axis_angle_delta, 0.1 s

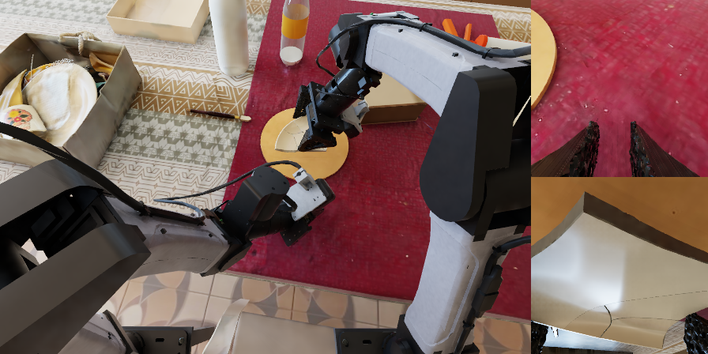R 414 -76 66, -2 46 -89, -100 -7 -1, 85. L 254 -101 28, 36 -77 -53, -89 -45 3, 22. Camera 54 3 551, 46 -1 -89, 1 -100 1

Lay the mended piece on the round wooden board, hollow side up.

right position: 1.5 -1.6 -3.4; rotation: -0.95 -0.18 -0.27 5.7; gripper: 7.5
left position: 0.3 2.5 5.5; rotation: -0.69 -0.66 -0.30 5.0; gripper: 2.1
